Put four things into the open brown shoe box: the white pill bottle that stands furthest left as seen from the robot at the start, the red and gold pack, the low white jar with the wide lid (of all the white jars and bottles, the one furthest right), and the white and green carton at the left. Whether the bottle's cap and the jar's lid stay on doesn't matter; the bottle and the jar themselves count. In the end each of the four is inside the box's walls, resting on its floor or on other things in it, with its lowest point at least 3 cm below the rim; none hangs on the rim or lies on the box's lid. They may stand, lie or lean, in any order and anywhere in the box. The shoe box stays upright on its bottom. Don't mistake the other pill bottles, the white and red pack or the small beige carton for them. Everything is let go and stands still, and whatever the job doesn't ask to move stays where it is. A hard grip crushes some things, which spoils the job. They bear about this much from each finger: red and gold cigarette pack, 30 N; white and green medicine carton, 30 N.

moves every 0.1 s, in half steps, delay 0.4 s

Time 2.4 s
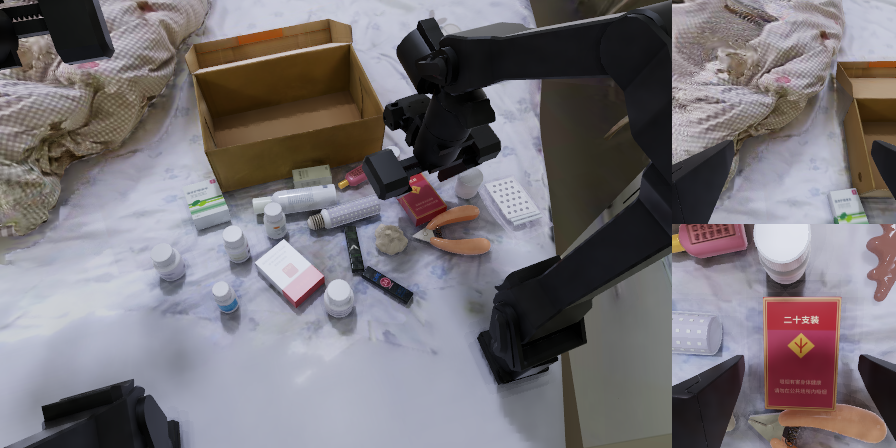C557 R532632346495599512591499541072 L423569343477565573596501529086

R500500500500500500492
R500500500500500500492
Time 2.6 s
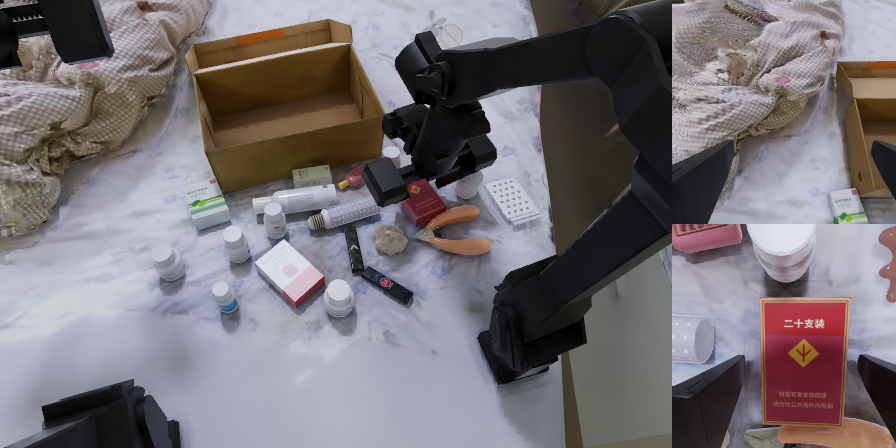C557 R532636346495599512591499541067 L423569343477565573596501529086

R500500500500500500492
R500500500500500500492
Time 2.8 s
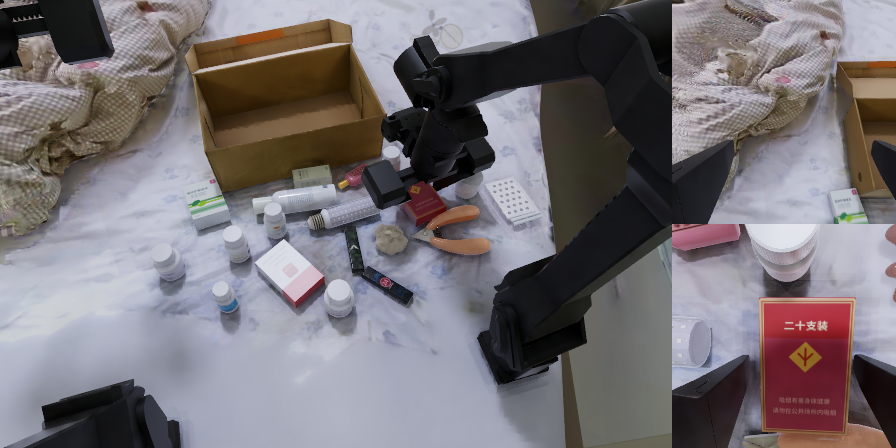C557 R532637346496599512591499541060 L423569343477565573596501529086

R500500500500500500492
R500500500500500500495
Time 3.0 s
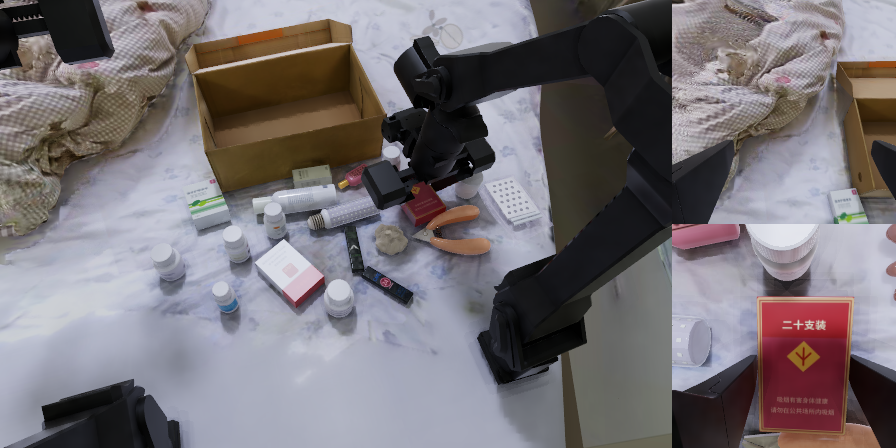C557 R532637346495599512591499541053 L423569343477565573596501529086

R500500500500500500492
R500500500500500500495
